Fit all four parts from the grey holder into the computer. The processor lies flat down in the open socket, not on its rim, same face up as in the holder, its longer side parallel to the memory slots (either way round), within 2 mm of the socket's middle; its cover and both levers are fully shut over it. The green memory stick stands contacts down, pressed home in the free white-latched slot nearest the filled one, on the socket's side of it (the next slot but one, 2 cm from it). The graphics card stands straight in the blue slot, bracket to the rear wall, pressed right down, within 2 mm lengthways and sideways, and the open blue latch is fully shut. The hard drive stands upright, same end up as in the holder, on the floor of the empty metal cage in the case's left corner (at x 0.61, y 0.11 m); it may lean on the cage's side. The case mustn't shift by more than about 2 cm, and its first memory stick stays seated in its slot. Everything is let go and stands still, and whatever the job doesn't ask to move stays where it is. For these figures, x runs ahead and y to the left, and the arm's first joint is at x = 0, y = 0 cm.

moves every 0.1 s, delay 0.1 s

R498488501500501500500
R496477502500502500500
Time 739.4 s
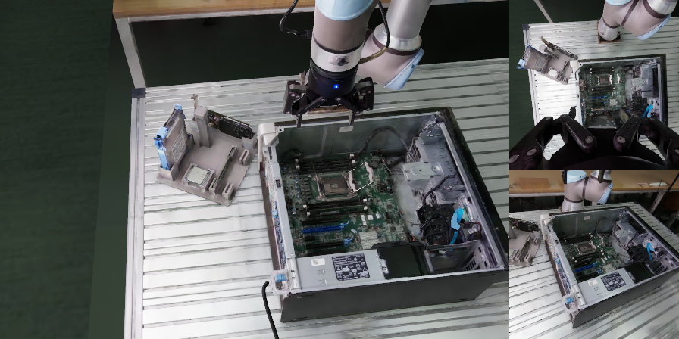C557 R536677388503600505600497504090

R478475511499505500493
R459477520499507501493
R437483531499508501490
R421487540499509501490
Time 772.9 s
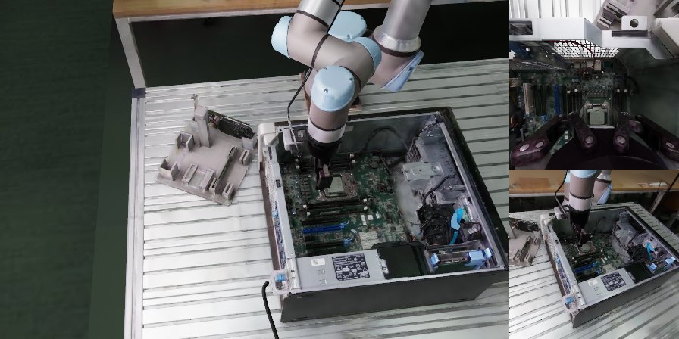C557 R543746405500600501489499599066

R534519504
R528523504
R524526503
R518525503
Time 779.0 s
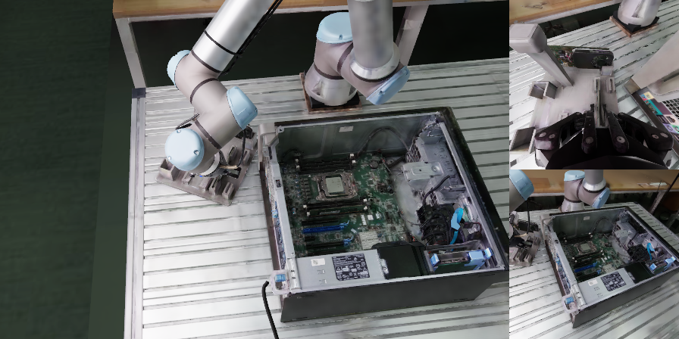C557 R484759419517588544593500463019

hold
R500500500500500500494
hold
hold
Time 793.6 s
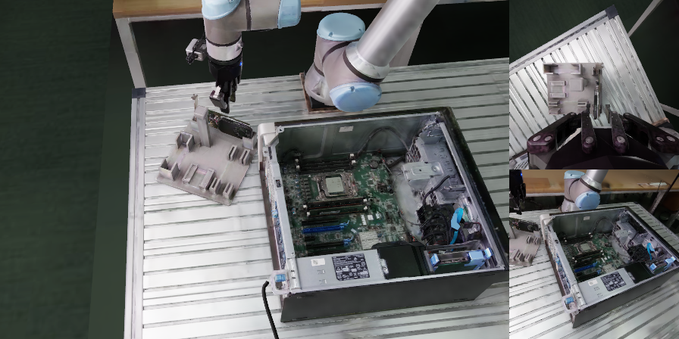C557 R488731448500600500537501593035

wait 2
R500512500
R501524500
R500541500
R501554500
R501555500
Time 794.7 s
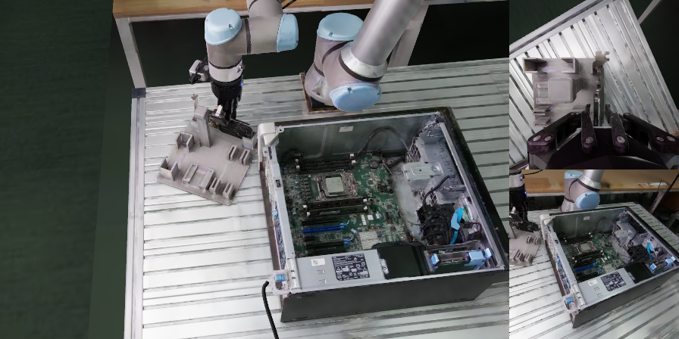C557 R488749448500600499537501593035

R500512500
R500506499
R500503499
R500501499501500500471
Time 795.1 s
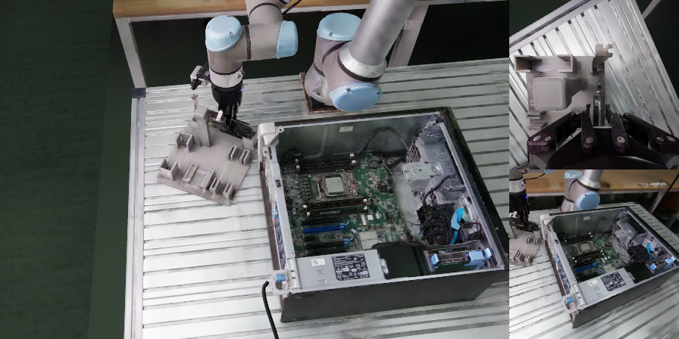C557 R488752448500600499537501593035

R500501500501500500471
R500500500501500500471
hold
R500499500500500500484
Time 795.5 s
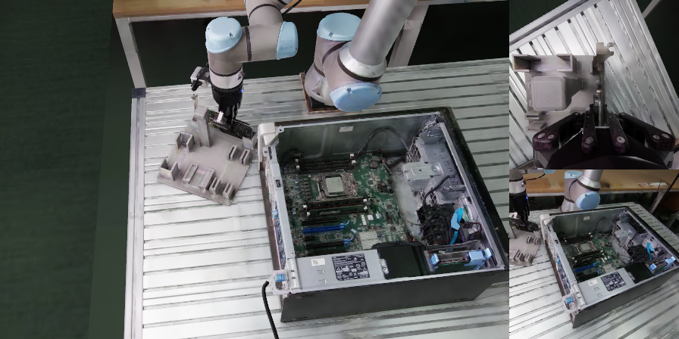C557 R489753448500600500537500593019

R500499500500500500491
R500499500500500500491
R500499500500500500491
R499485500
R499471500
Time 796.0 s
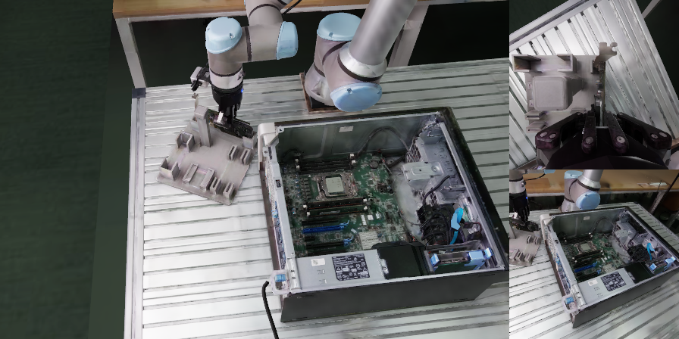C557 R489752448500600500537500593016

R500455500
R500444500
R500428500500497500490
R501416500500495499490
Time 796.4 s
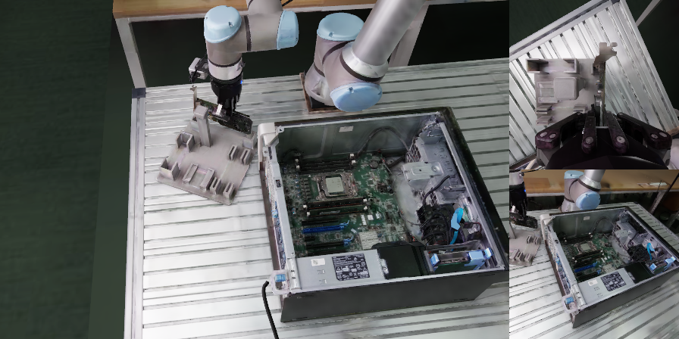C557 R488741448500600500536500593016

R506405494500493499490
R511397489500491499490
R525402473500489499490
R537409459500487499490
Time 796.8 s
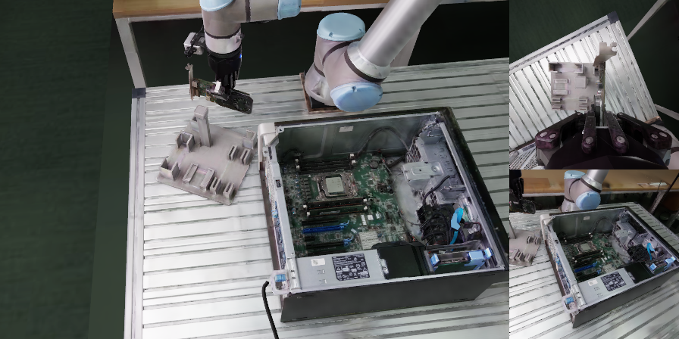C557 R489722447501600501532499595016

R551430442500487498490
R562449430500488498490
R569468421500488498490
R573482417500489499490
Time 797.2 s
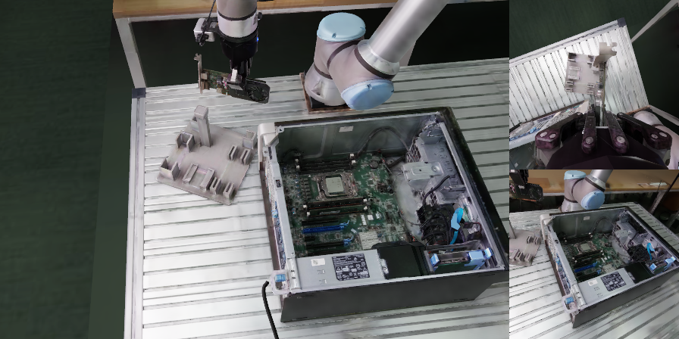C557 R502702432502600501520499598016

R575492414500489499490
R576497413500490499490
R577499412500490499490
R577500411500490499490
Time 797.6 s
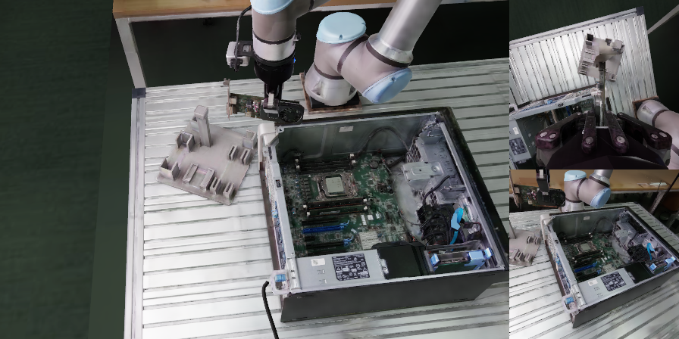C557 R517700414503600501513499599016

R577501411500490498490
R577502411500490498490
R573519417501489498490
R568536422501488498490
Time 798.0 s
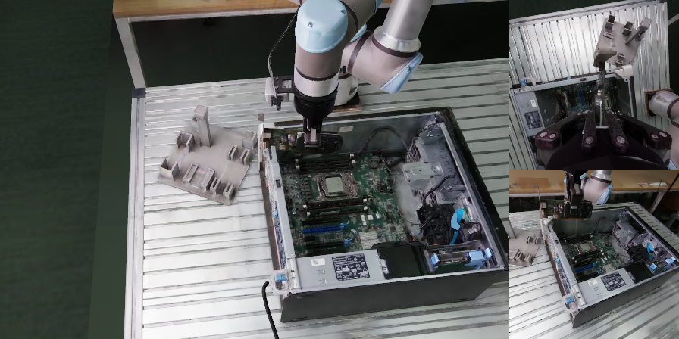C557 R537700390504600501503498600016

R551562442501488499490
R536584460500488499490
R522597477500490499490
R512605489500492499490
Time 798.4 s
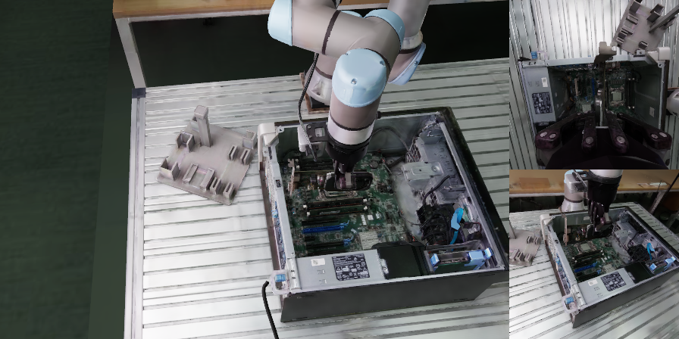C557 R548712377505600502494498600016

R507596496500494499490
R503586499500496499490
R502561501
R501540501
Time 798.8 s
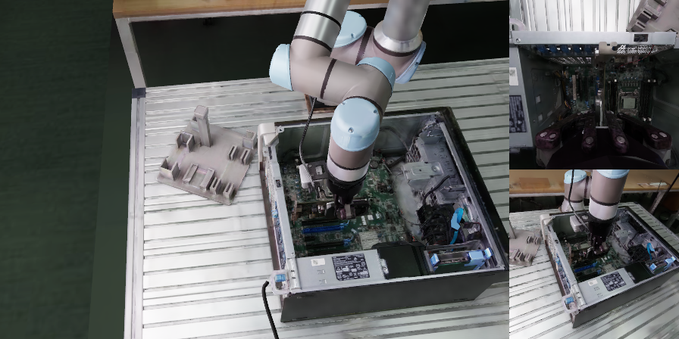C557 R550735375505600502489498599016

R501522501
R501512501
R501506501
R501504501
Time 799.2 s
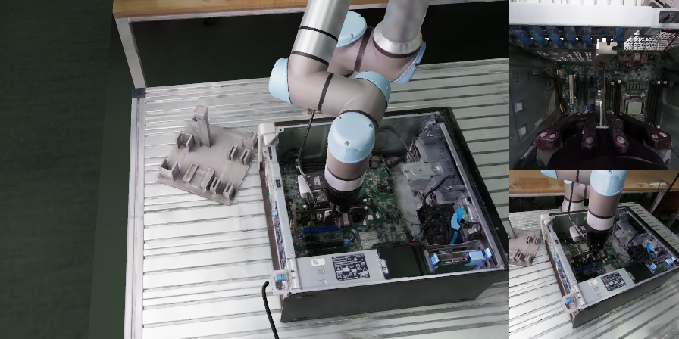C557 R550742375505600502488498599016

R501502501
R500501500
hold
hold
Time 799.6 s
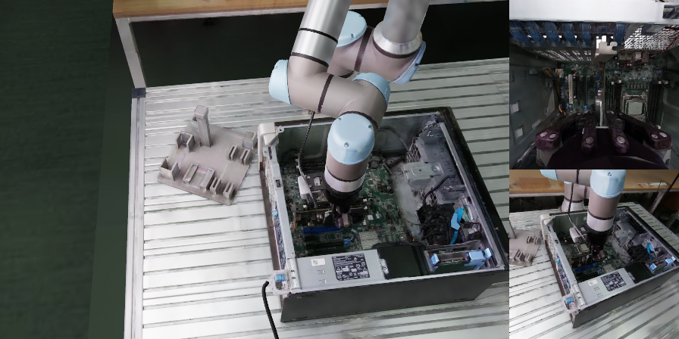C557 R550743375506600503488498599016

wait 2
R494501499
R488503499501500500490
R486507499
R486511499
R489514499
R493516499
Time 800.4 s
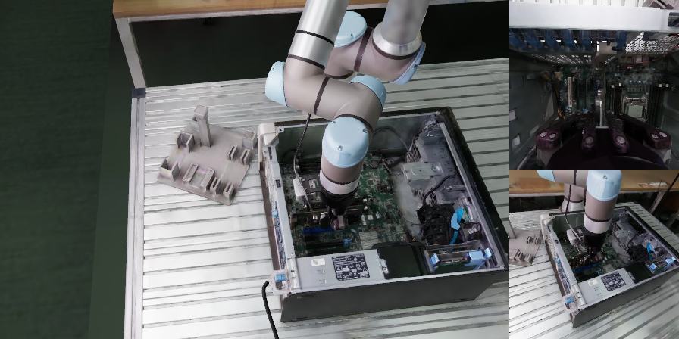C557 R548744375506600503488497599016

R496516500
R498515500
R498513500
R499511500
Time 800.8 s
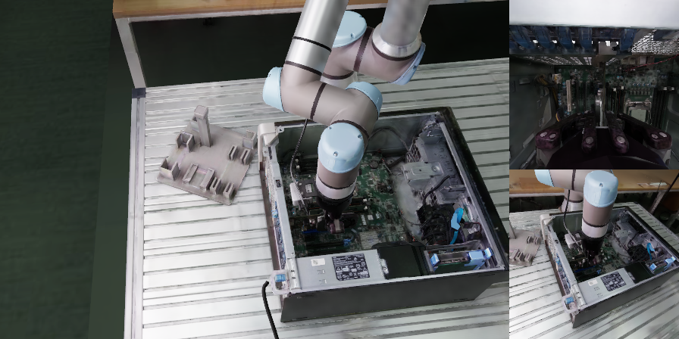C557 R547748375506600503488497599016

R499508501
R499506501
R500504502
R500503501
